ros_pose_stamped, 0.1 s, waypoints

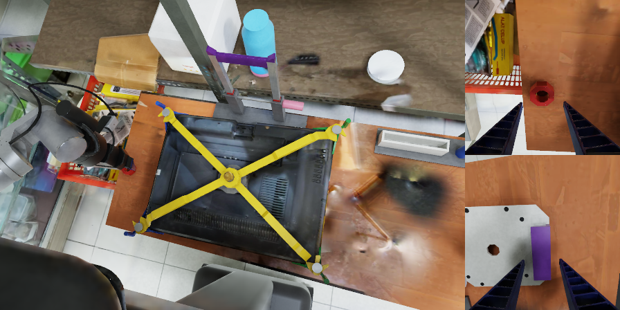R 226 -655 68, -1 -17 -98, -100 9 -1, 53. L 286 341 39, 0 0 -100, 4 -100 0, 61. Camera 179 -173 854, 22 23 -95, 18 -96 -20
right_pose: {position: {x: 0.2261, y: -0.6550, z: 0.0679}, orientation: {x: 0.674, y: -0.734, z: 0.062, w: 0.061}}
right_gripper: {position: 0.0526}
left_pose: {position: {x: 0.2862, y: 0.3409, z: 0.0392}, orientation: {x: -1.000, y: -0.020, z: -0.001, w: 0.002}}
left_gripper: {position: 0.0610}

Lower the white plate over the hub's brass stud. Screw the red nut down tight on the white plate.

right_pose: {position: {x: 0.2248, y: -0.6583, z: 0.0574}, orientation: {x: 0.673, y: -0.735, z: 0.060, w: 0.060}}
right_gripper: {position: 0.0533}
left_pose: {position: {x: 0.2859, y: 0.3427, z: 0.0290}, orientation: {x: -1.000, y: -0.017, z: -0.001, w: 0.002}}
left_gripper: {position: 0.0613}
